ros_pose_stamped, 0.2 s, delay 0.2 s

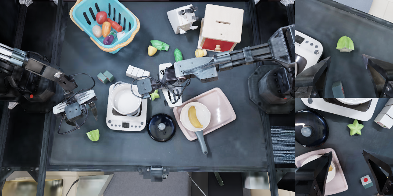R -47 -29 106, -1 15 -99, 98 21 2, 61. L -149 259 74, -58 -28 -76, -44 90 1, 61. Camera -314 27 1000, 27 1 -96, 1 -100 -1
right_pose: {position: {x: -0.0468, y: -0.0288, z: 0.1062}, orientation: {x: -0.627, y: -0.776, z: -0.056, w: 0.050}}
right_gripper: {position: 0.0613}
left_pose: {position: {x: -0.1489, y: 0.2593, z: 0.0740}, orientation: {x: 0.216, y: -0.914, z: 0.074, w: 0.335}}
left_gripper: {position: 0.0613}

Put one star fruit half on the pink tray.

right_pose: {position: {x: -0.0333, y: -0.0076, z: 0.1039}, orientation: {x: -0.730, y: -0.677, z: -0.067, w: 0.063}}
right_gripper: {position: 0.0618}
left_pose: {position: {x: -0.1489, y: 0.2592, z: 0.0741}, orientation: {x: 0.216, y: -0.914, z: 0.073, w: 0.336}}
left_gripper: {position: 0.0622}
